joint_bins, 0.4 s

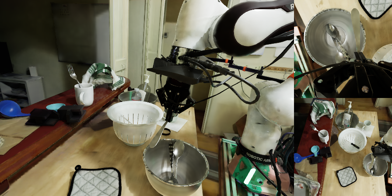R joints 2 -43 29 -154 22 120 115, 313 198 248, 10 5 -99, 98 -19 9, 7. Camera 218 638 477, 35 -87 -35, -92 -40 6

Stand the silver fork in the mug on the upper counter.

129 169 101 167 105 152 23 0
